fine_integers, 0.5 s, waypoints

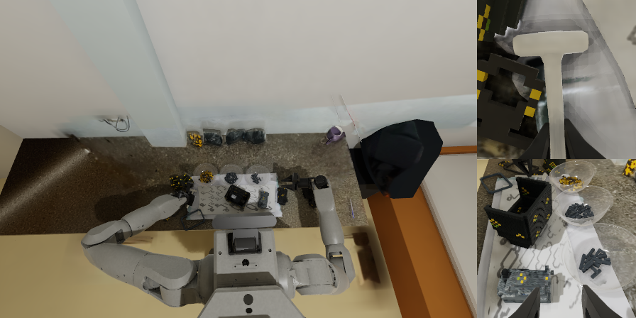R 465 -259 198, 16 90 -40, 98 -18 0, 31. L 449 318 16, 25 -10 -96, -33 -94 1, 11. Camera 31 24 1465, 43 -2 -90, -4 -100 0
46526,-25880,19798,-16645,-13932,-10841,3054,44850,31803,1645,30158,-5139,4019,1081

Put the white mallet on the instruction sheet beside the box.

46528,-25867,19809,-16644,-13930,-10842,3110,42978,31348,5195,30163,-5139,4007,0
